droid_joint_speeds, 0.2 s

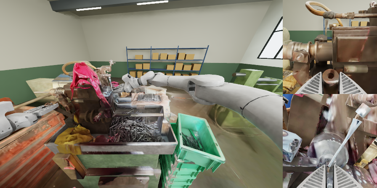R joints 41 -12 -100 -52 63 7 40, 683 263 80, 18 91 -38, 91 -1 41, 12. L joints 103 32 -69 -125 -61 25 -22, 461 577 77, 99 0 -15, 0 -100 -1, 29. Base. Camera 57 24 359, 89 1 -45, 1 -100 0

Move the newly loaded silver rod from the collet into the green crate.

[-0.02, 0.05, 0.00, 0.08, -0.01, 0.02, 0.02, 0.89, 0.00, 0.00, 0.00, 0.00, 0.00, 0.00, 0.00, 1.00, 0.000, 0.000, 0.00]
